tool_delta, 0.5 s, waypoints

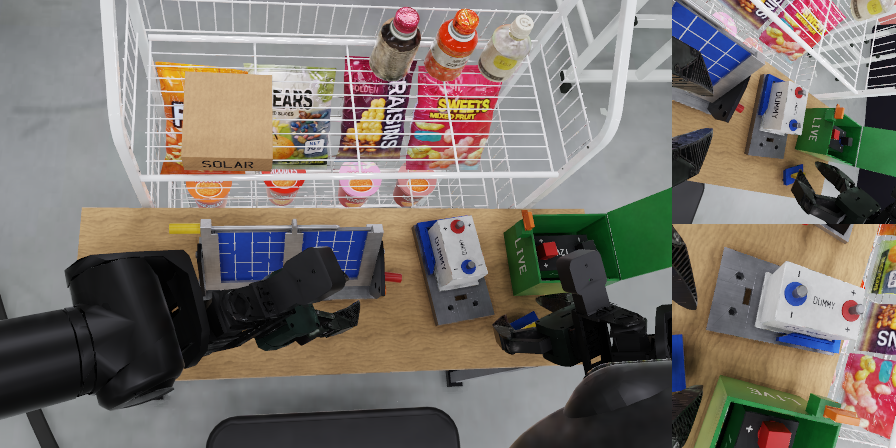R 415 882 172, -19 90 40, 92 2 39, 78. L 128 776 169, 68 67 30, 41 -1 -91, 32. Camera 854, 13 94 32, 99 -14 0

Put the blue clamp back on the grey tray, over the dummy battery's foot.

R459524507502524493501 L500500500500500500499
